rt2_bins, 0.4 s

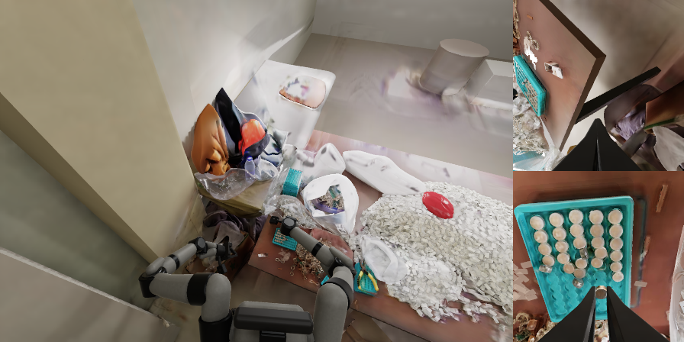R 478 -102 54, 1 -1 -100, 94 -34 1, 9. L 344 174 55, 12 -70 -70, -11 69 -71, 0. Camera -72 33 1257, 63 4 -77, 6 -100 0

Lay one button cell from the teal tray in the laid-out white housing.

0 116 142 130 128 127 144 239 128 128 128 128 128 128 255
